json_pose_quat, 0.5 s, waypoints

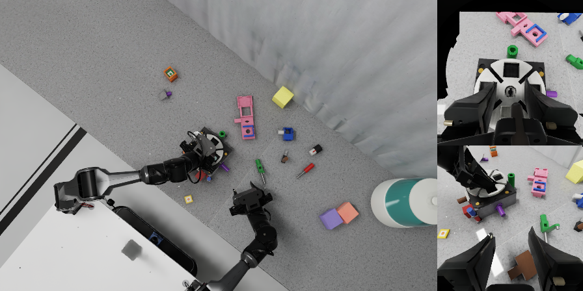R 401 -192 85, 40 65 -64, 85 -52 0, 53. L 431 -9 72, 59 -3 -81, -6 -100 0, 46. Camera 274 -165 1503, 13 9 -99, 61 -79 1
{"right": {"position": [0.401, -0.192, 0.085], "rotation": [0.206, -0.789, -0.445, -0.370], "gripper": 0.053}, "left": {"position": [0.431, -0.009, 0.072], "rotation": [0.009, 0.951, -0.027, 0.309], "gripper": 0.046}}

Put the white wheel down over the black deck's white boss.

{"right": {"position": [0.400, -0.192, 0.085]}, "left": {"position": [0.430, -0.008, 0.070], "rotation": [0.010, 0.950, -0.026, 0.311], "gripper": 0.000}}
